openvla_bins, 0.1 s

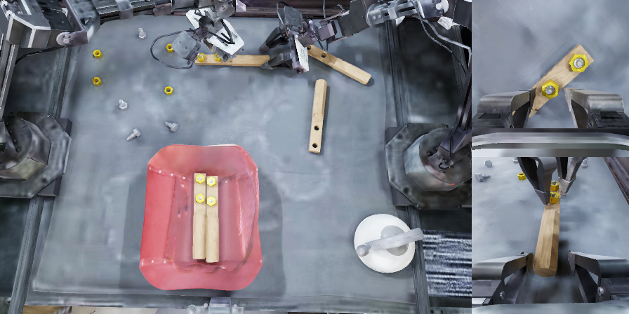R 72 -257 930, -85 22 48, -7 -95 32, 40. L -43 -261 918, -2 33 94, -71 -67 22, 32. Camera 831, 0 -30 -95

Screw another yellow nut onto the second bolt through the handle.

128 128 128 128 128 128 161 128 128 128 128 128 128 135
